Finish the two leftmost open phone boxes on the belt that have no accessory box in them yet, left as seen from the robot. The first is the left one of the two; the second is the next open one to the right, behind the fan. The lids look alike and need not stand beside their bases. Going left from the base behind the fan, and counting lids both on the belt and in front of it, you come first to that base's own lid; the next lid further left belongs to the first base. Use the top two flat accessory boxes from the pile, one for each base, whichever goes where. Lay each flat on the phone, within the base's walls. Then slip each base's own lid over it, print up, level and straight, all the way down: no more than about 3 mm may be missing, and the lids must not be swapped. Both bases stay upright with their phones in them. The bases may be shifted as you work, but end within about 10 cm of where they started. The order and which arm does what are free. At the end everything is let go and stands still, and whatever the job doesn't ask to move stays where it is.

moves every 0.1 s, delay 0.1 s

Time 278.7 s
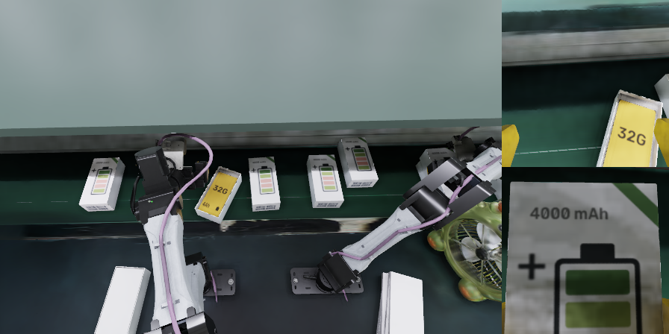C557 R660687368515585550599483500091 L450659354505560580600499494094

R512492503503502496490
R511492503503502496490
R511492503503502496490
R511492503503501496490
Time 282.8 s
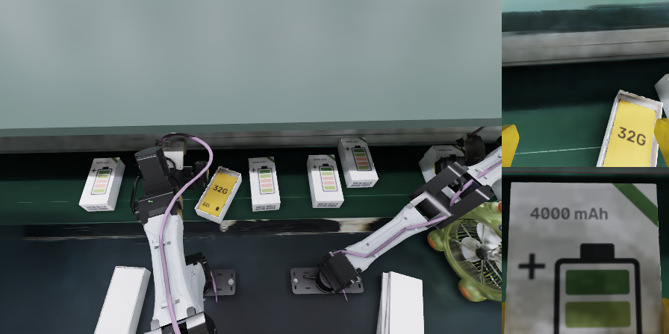C557 R666688370508585552600491499091 L450659354505560580600499494094

R498516496496500504490
R497514496496500503490
R497514496497500503490
R497509496497500502490
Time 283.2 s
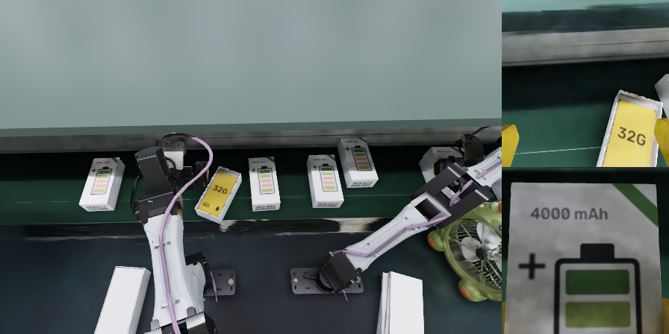C557 R666691371505586551600494500091 L450659354505560580600499494094

R498499496
R497494497
R497494497
R497494497
R497494497
R498494497
R498494498
R499494498
R498494498
R499494498
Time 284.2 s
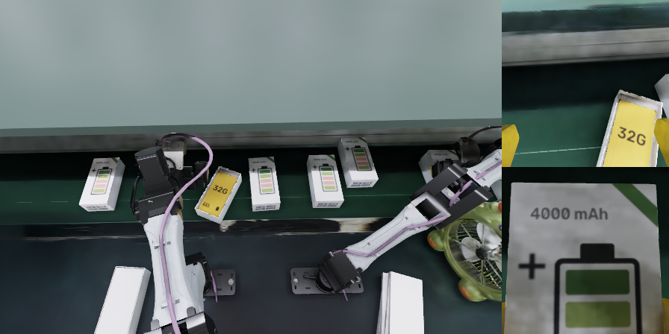C557 R666694370504586550600495500091 L450659354505560580600499494094

R499495498
R500495499
R500496500
R501496501
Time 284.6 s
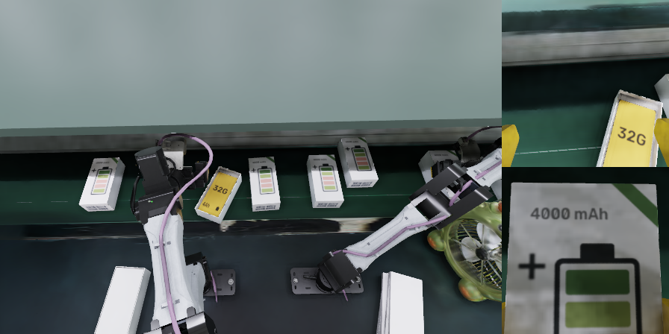C557 R666693370504587548600495500091 L450659354505560580600499494094

R501497502
R501497502
R501497502
R501497502
R501497502
R501497502
R501497502
R501498502
R500498502
R500498501
R500498501
hold
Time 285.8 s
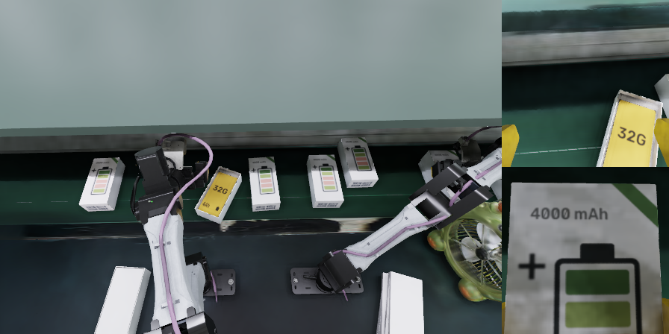C557 R665692369505587548600495500091 L450659354505560580600499494094

R500503501
R500504501
R500504501
R502509502501500500490
R503514502502500499490
R503519502
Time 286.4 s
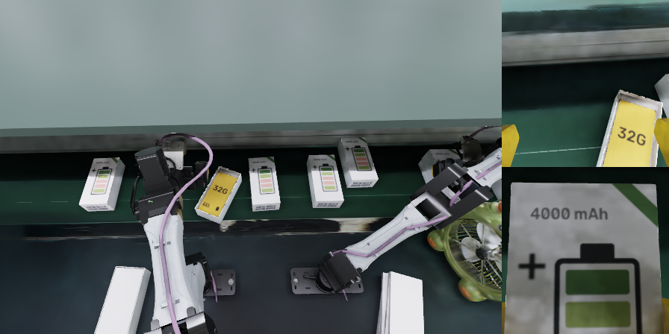C557 R665692369505587549600495500091 L450659354505560580600499494094

R503518500
R503512501
R503509501
R502509500
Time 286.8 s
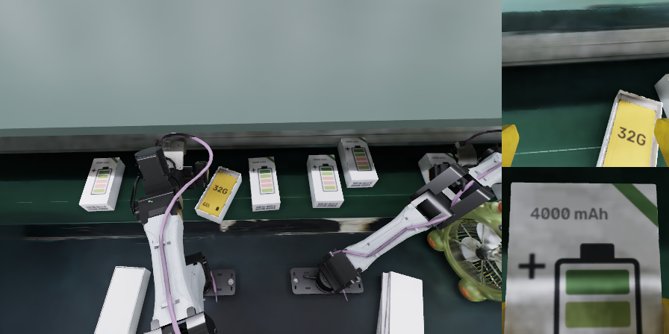C557 R665697369504587550600495500091 L450659354505560580600499494094

R501508499500500499490
R501508498
R501506499500500500490
R501506499
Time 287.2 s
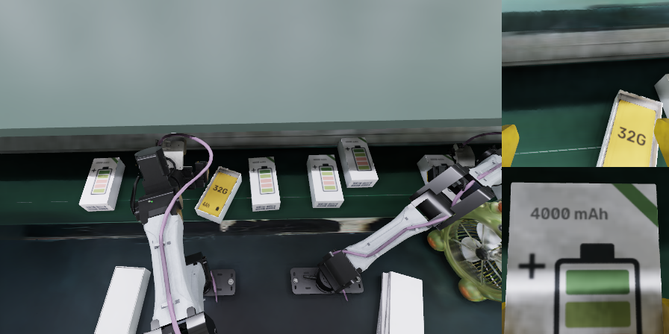C557 R665700369504586550600495500091 L450659354505560580600499494094

R501506499
R501506499
R501506499
R501506499
R501506499
R501506499
R501506499
R501506499
R500505499
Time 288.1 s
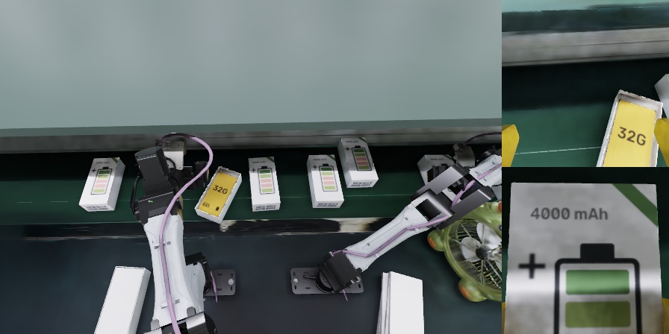C557 R665700369504586550600495500091 L450659354505560580600499494094

R500505499
R501505499
R501505499
R501505499
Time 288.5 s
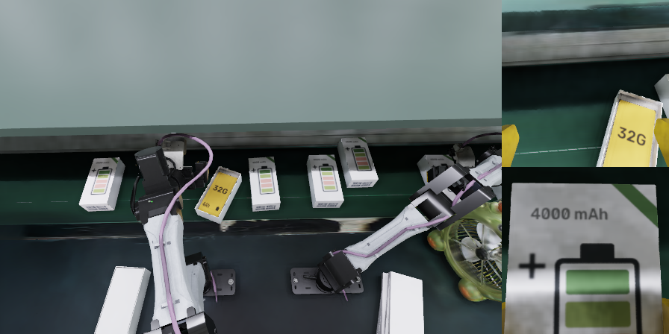C557 R665700369504586551600495500091 L450659354505560580600499494094

R500505499
R500505499
R501504499
R501504499
R500504499
R500504499
R500504499
R500502499
R500500499
R500500499500500500514
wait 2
R498498500
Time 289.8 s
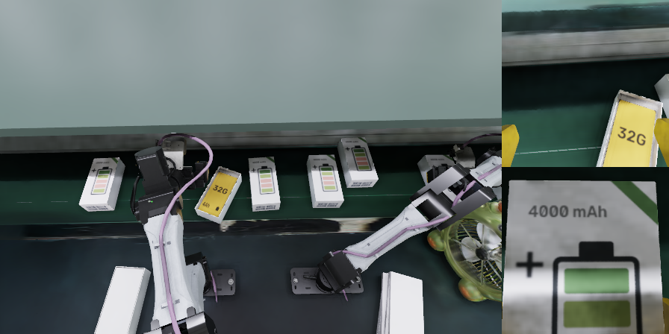C557 R666701369505586551600495500093 L450659354505560580600499494094

R497495502
R497494502
R497479502
R497464501
R483455495499503498500
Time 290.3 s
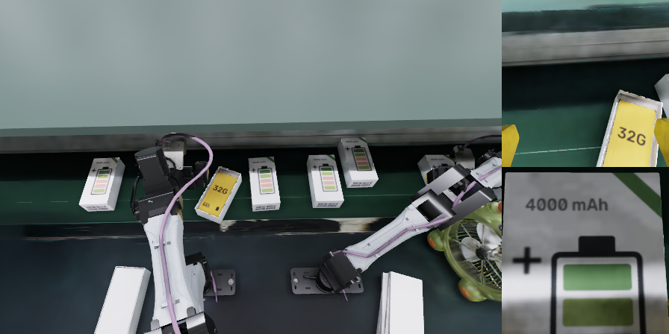C557 R666701368504586551600495500093 L450659354505560580600499494094

R468452490498505495500
R457458482496509494500
R457455484496511492500
R463460489498511491500
